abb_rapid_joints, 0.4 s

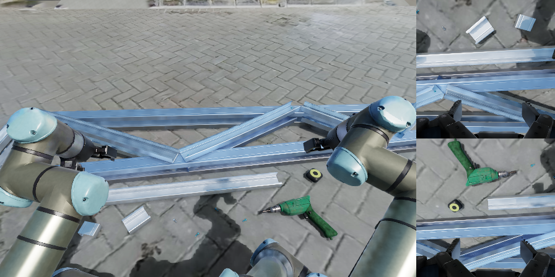R joints 45 -127 110 -95 -71 -41, 372 -370 433, 47 -1 -88, 0 100 -2, 88. L joints 73 -126 112 -103 -82 -15, 371 370 420, 46 1 -89, -2 100 0, 88. Camera -112 15 985, 71 -1 -71, -3 -100 -1
T_ROB_R: MoveAbsJ [44.7,-126.6,109.7,-94.9,-71.3,-41.4], vmax, fine, tool0;
T_ROB_R: g_MoveTo 87.6;
T_ROB_L: MoveAbsJ [73.4,-126.1,112.3,-102.9,-82.4,-15.3], vmax, fine, tool0;
T_ROB_L: g_MoveTo 87.6;

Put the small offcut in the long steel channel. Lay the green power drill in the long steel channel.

T_ROB_R: MoveAbsJ [34.1,-130.7,118.1,-94.5,-64.2,-56.2], vmax, fine, tool0;
T_ROB_R: g_MoveTo 82.6;
T_ROB_L: MoveAbsJ [80.0,-119.8,112.1,-99.6,-86.6,-8.0], vmax, fine, tool0;
